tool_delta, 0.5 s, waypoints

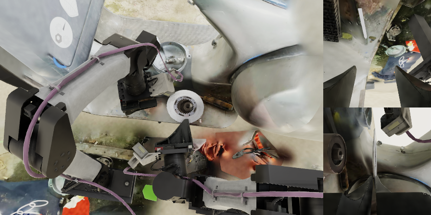R 29 602 187, -8 6 100, 4 -100 6, 4. L -141 641 269, -3 100 -6, 20 -5 -98, 60. Camera 736, -5 93 37, 100 6 0

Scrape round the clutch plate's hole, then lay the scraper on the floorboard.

R494468518499486498496 L504496482506503504501
